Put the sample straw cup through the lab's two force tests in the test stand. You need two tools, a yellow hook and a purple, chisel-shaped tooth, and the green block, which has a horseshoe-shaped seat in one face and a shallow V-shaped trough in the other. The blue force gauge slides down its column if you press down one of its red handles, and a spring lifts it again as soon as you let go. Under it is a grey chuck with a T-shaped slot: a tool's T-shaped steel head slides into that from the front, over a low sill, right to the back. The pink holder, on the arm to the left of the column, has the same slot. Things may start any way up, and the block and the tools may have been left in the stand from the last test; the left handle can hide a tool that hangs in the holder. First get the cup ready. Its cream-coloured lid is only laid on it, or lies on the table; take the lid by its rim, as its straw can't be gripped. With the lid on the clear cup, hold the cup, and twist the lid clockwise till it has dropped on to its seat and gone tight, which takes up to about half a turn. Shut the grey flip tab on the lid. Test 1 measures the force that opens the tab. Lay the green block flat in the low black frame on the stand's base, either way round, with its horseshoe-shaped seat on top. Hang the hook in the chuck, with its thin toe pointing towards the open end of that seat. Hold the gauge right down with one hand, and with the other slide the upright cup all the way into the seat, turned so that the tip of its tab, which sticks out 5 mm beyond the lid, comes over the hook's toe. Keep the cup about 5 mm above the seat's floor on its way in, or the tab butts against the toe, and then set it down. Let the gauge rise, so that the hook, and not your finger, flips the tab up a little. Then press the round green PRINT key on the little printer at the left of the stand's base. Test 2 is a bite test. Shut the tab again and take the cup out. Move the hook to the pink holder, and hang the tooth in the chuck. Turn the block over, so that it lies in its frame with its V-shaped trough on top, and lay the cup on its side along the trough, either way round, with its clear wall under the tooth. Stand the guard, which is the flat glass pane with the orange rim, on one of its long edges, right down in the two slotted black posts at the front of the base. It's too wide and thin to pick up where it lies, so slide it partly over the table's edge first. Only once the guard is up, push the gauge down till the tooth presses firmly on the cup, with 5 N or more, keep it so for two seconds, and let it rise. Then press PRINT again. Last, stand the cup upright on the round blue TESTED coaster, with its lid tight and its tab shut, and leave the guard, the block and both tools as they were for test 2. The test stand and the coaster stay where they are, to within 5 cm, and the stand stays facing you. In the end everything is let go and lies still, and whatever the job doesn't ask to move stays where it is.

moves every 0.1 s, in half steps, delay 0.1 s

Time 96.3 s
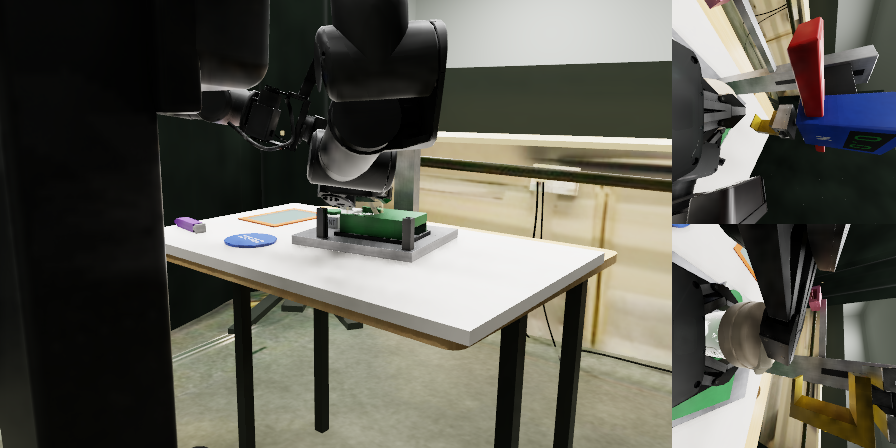C512 R515549532528536589595500470071e509492406 L519526528594533505506499400000e386486542

R502504499 L488482497
R502504499 L470474497
R502504499 L446468494
R502504499 L443472496499502498500
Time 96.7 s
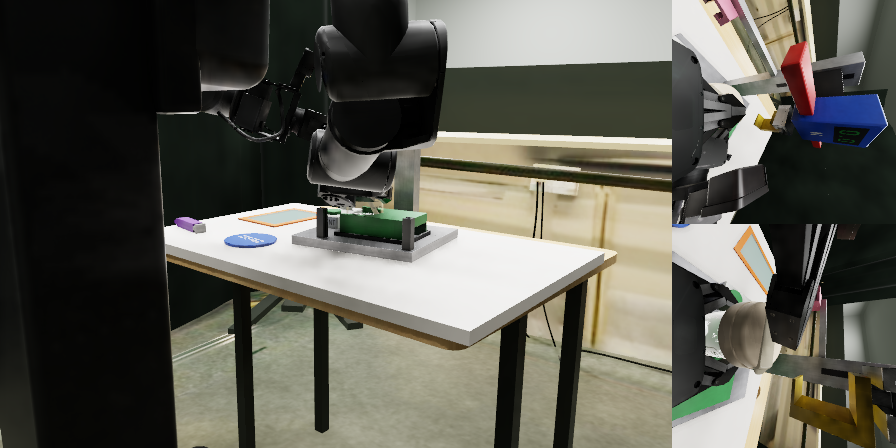C512 R515549532528536589595500470071e509492406 L513523527593535505506499400000e381482544

R502504499 L451480499499504498500
R491494504 L459496511499508498500
R481484511 L466508521499512498500
R474470510 L464526537500516500500
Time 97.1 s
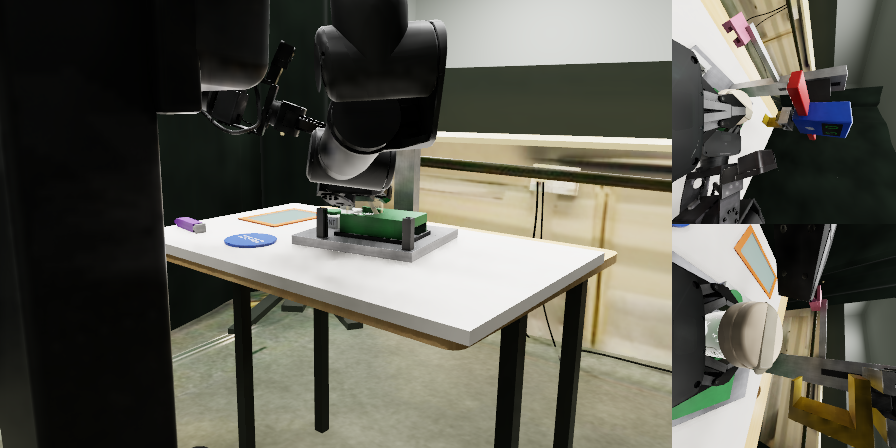C512 R515549533529537588595499469071e508492406 L503520528594534501501499400000e373474548

R469458506 L462536545500518500500
R472460502 L464538550503516501500
R474466497 L464536550503518501500
R474468492 L464534550502520499500
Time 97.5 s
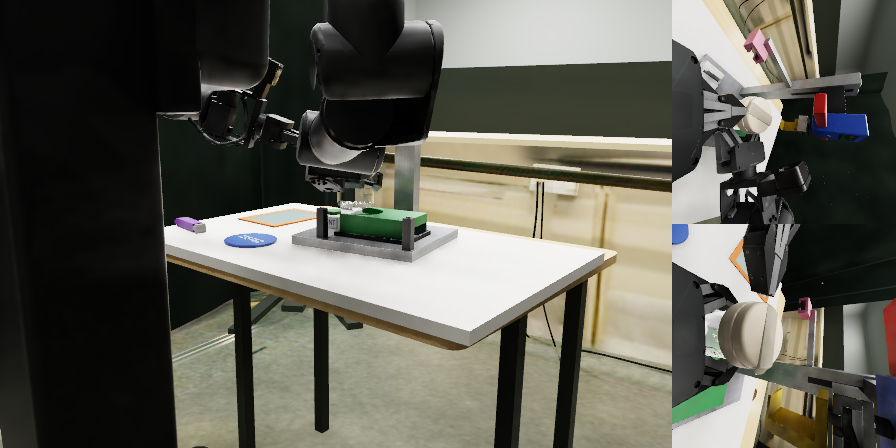C512 R510542534529537588595499469071e507492405 L495527536593534488487498401000e370468552

R476472491 L465534552502518499500
R481480487 L467534551502518499540
R486486480 L465536552502518499540
R490490478 L467534551502516499540
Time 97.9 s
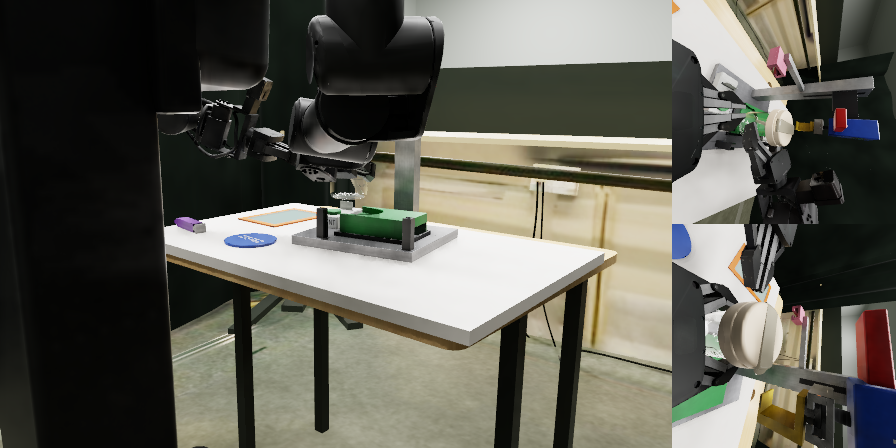C512 R507538531529537588595499469071e507490401 L486536546590534472471499404027e372467554

R496482460503502501490 L470534548502516499540
R500476440504504503490 L470534548502518499540
R503480428504504503490 L469534550500518500540
R502486457 L483518535500510500539
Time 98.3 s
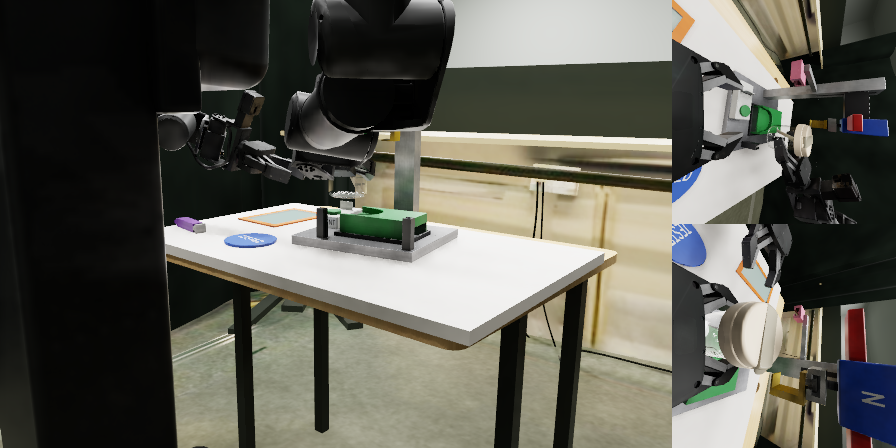C512 R507536522530537588595500468071e508486395 L480542554585534461459498409074e375470554

R520490464504504503490 L485520534502510499525e523526492
R539486457506506504490 L473526537501518497513e537538489
R548490446506504504490 L469534550501516497500
R553494457504504505490 L485518534502508499500
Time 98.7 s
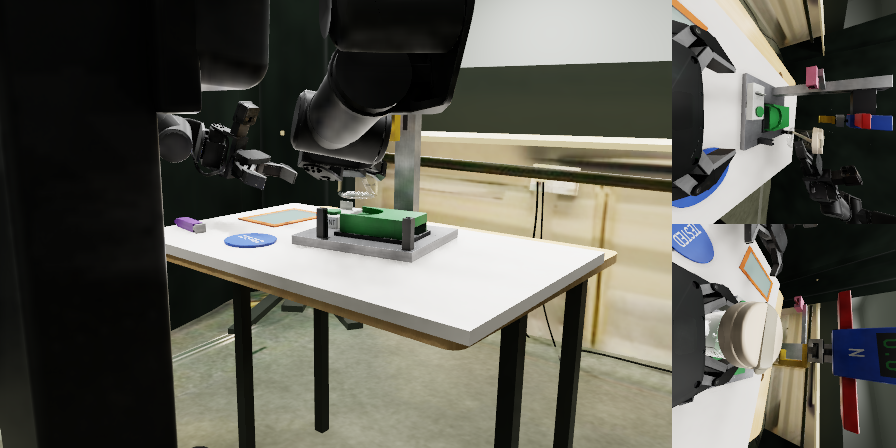C512 R512535513532535588594503465071e511481388 L474548560580534451448498414106e380475553

R563498466504504503490e513474476 L501504515
R565498469505504502490e512478479 L504498503
R544500477
R543500479503502501490
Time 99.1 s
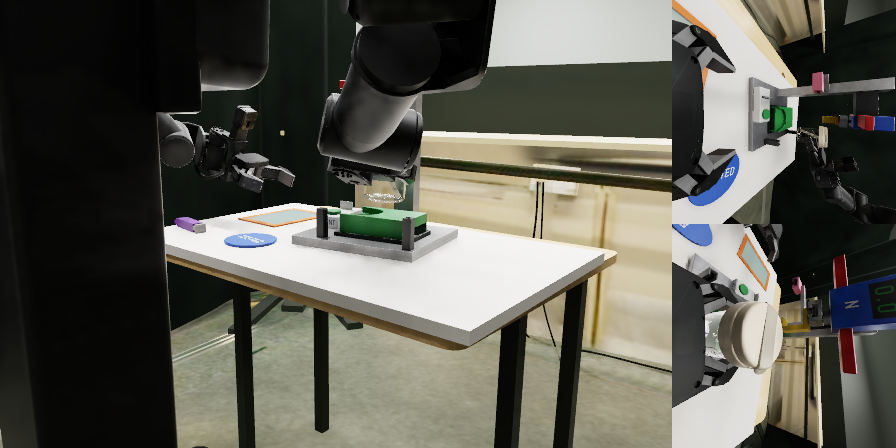C512 R524535506533535588593506463071e515476383 L473550564579535450447499415106e384477553

R556500478506504504490 L503498496
R569502474505504502490 L503498496
R543500484
R546504485502502499490
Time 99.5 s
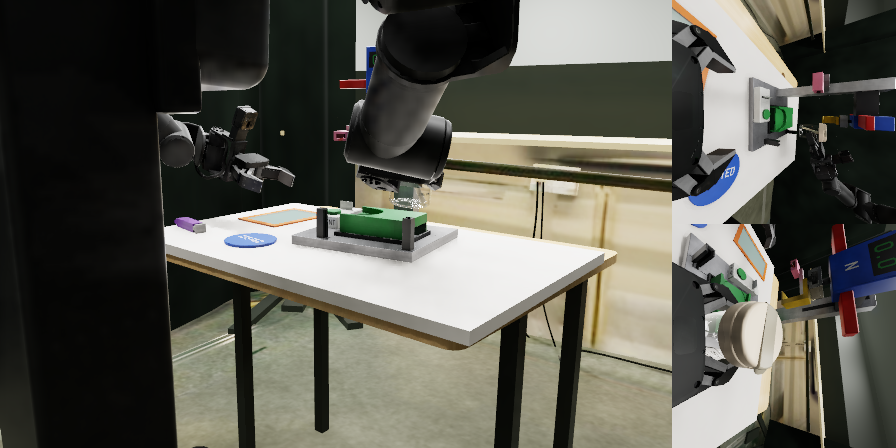C512 R536537501535533588592508461071e519473382 L473550564579535450447499415106e384477553

R555510481
R571512477501504497490
R545504487e502498499
R544508490501502497490e499502503
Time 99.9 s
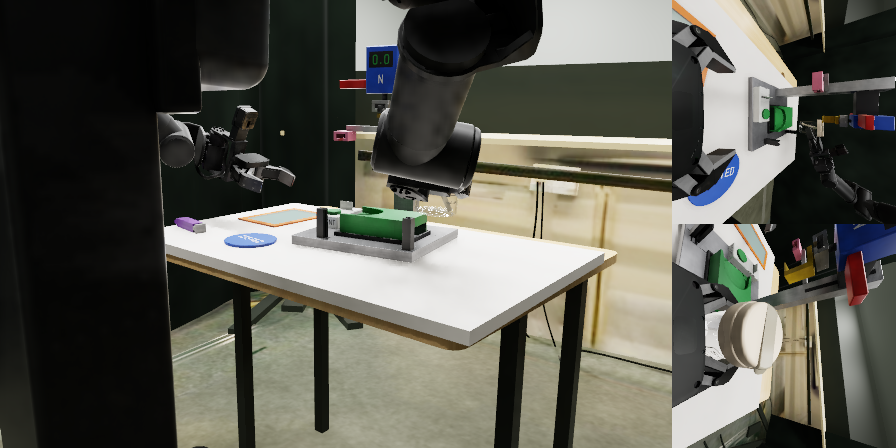C512 R546539497536534587591508459071e522472382 L473550564579535450447499415106e384477553

R554520488499504498490
R567524483497504495490
R543510493
R543514493498502496490
